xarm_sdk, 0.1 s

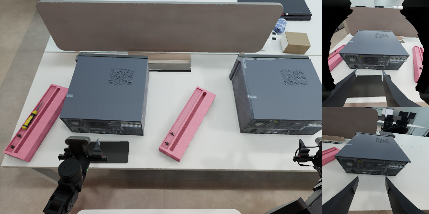R 298 -576 212, 95 -4 -32, -1 -100 8, 59. L 299 263 214, 94 -5 -33, -5 -100 0, 59. Camera -4 -2 999, 50 -1 -86, 0 -100 1
right.set_servo_cartesian([298.2, -575.6, 212.1, 166.0, -70.4, 12.7])
right.set_gripper_position(574)
left.set_servo_cartesian([299.1, 263.2, 213.6, 179.3, -70.4, -2.0])
left.set_gripper_position(571)

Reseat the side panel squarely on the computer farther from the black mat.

right.set_servo_cartesian([314.5, -578.9, 204.4, 126.7, -59.4, 54.2])
right.set_gripper_position(515)
left.set_servo_cartesian([299.1, 263.3, 213.7, 179.3, -70.4, -2.0])
left.set_gripper_position(575)
